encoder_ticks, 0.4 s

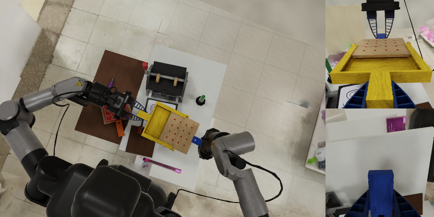R joints -111 -92 92 -108 59 -77 -141, 339 -238 154, 0 18 -98, -100 2 0, 29. L joints -43 73 -38 -110 -30 -46 -10, 342 27 202, -1 -98 -21, -100 1 0, 29. Camera 228 -119 1245, 16 8 -98, 41 -91 0
783,1003,3096,815,2715,1170,440,29,1555,2882,1618,796,1710,1520,1935,29

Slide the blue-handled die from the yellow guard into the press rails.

792,990,3102,823,2718,1166,417,0,1570,2898,1636,802,1727,1500,1948,0
